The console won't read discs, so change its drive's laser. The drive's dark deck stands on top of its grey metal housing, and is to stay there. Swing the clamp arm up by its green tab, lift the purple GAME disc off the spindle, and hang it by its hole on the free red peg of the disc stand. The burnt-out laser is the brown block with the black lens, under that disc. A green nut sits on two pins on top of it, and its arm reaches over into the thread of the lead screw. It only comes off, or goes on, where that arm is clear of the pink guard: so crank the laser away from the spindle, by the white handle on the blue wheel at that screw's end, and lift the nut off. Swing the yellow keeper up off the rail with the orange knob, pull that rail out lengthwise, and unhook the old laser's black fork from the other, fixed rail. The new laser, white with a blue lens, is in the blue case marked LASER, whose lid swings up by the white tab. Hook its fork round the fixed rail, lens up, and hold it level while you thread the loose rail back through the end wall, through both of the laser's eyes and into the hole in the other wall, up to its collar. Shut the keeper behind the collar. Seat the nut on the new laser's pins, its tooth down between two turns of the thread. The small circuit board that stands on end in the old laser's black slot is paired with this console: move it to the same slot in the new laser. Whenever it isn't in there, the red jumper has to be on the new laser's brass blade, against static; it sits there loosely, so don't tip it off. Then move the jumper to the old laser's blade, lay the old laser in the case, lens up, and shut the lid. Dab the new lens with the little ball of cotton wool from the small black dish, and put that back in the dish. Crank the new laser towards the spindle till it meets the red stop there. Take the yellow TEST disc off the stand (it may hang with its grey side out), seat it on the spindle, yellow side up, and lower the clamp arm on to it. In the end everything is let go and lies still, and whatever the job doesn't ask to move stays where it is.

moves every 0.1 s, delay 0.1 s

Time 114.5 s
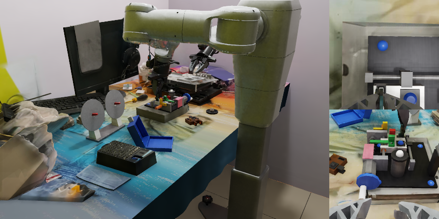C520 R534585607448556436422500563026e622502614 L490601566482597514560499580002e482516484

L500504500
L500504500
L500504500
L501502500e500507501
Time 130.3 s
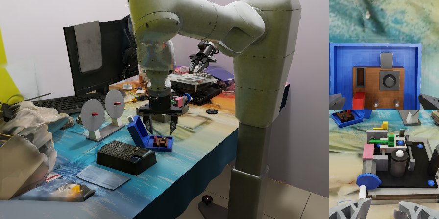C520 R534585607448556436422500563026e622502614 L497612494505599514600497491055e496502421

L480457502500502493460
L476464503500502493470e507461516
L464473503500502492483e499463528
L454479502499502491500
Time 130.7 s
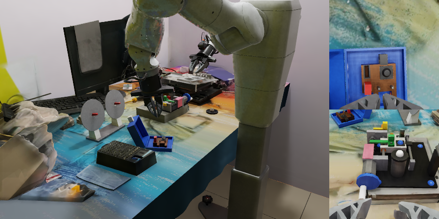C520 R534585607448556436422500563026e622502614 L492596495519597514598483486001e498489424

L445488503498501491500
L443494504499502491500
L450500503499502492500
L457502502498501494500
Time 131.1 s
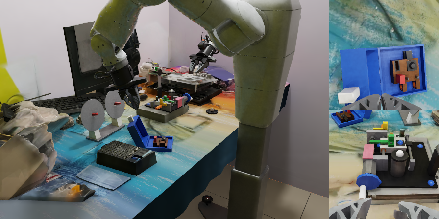C520 R534585607448556436422500563026e622502614 L470591497534593512593468483000e492485440

L471509501499500496500
L480515501499500497500
L493522499
L499526500
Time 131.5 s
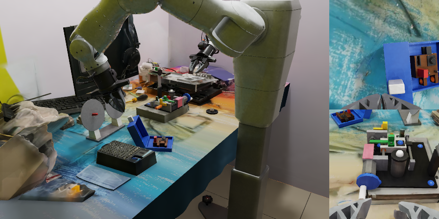C520 R534585607448556436422500563026e622502614 L462595497539592511591463482000e487489448

L503521499
L503514499
L501506500
L501502500
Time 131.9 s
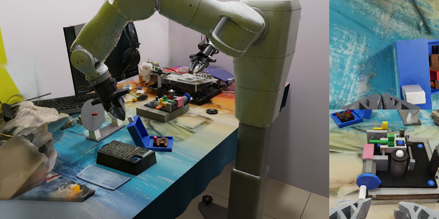C520 R534585607448556436422500563026e622502614 L463602497539591510591463482000e485493450

hold
hold
L505498500
L510495499
L519489498
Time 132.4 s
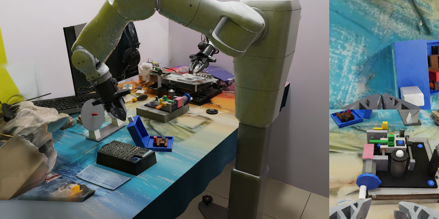C520 R534585607448556436422500563026e622502614 L464601497539591510591463483000e486492448

L525484497501500501500
L530483497
L533485497
L534489496500501501500
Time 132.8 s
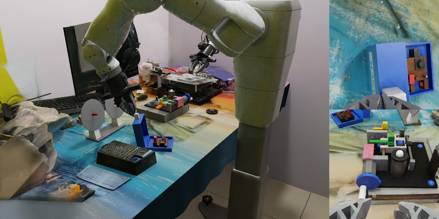C520 R534585607448556436422500563026e622502614 L475596496538592511592464483000e490487441

L535493496
L536498496500501501500
L536502497
L536507497501500500500
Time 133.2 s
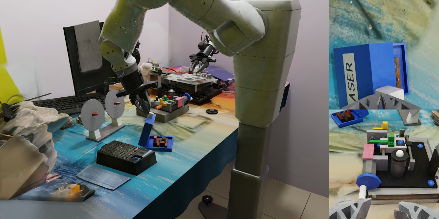C520 R534585607448556436422500563026e622502614 L487594495536593511592466482000e494485434

L534511496501500501500
L533516496
L531518497
L528523496499501500500
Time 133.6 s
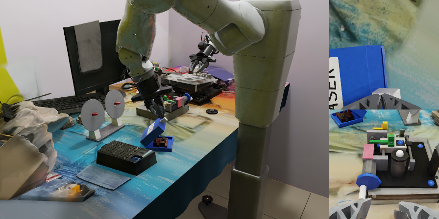C520 R534585607448556436422500563026e622502614 L499600494534593512593468482000e496488429

L526526496
L521527497
L517527497500500500500
L511521498
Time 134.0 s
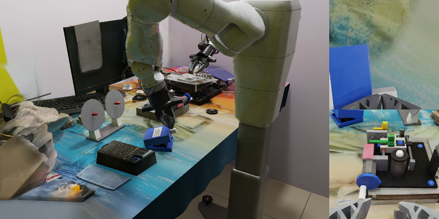C520 R534585607448556436422500563026e622502614 L507610493533594511594470482000e493493429

L509513499
L503506500
L501502499
hold
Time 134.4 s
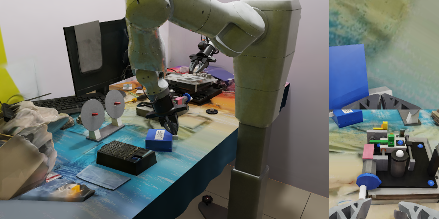C520 R534585607448556436422500563026e622502614 L510615493533594511593469482000e491496430

hold
L499494501
L499488502
L500481507
L502478510500499501500
